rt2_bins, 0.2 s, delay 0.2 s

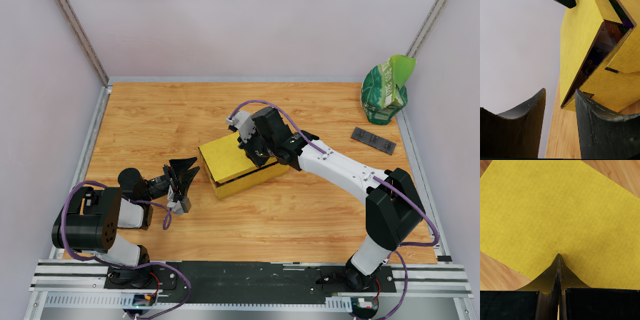R 325 3 141, 43 56 -71, 82 -57 4, 0. L 292 160 136, 41 -91 0, -34 -15 -93, 31. Camera -162 10 956, 50 2 -87, 1 -100 -1

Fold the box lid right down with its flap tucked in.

0 127 127 126 128 130 127 255 128 128 128 128 128 128 162
